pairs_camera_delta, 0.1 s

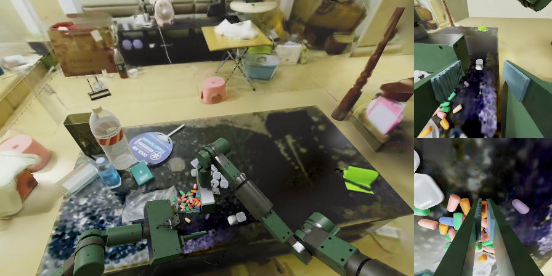R -8 259 781, 0 70 72, 18 71 -69, 7. L -29 260 603, 86 7 50, 32 69 -65, 61. Base. Camera 757, 0 -69 -72

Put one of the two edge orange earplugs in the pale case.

R: position x=+2 y=-7 z=-9 grip=-1 | L: position x=+0 y=+0 z=+0 rotation rx=+0.1 ry=+0.1 rz=+0.0 grip=-1
